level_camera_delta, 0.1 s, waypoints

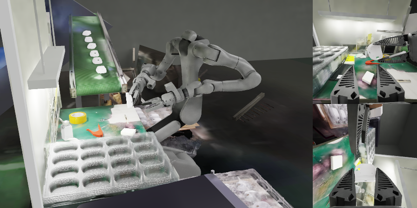R -153 579 1679, -30 36 -88, -2 -93 -37, 85. L -63 617 1635, -93 28 -22, -25 -7 97, 84. Camera 1064, 0 34 94, 100 0 0

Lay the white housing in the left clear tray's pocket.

R500499500500500500496 L458463541530497528499
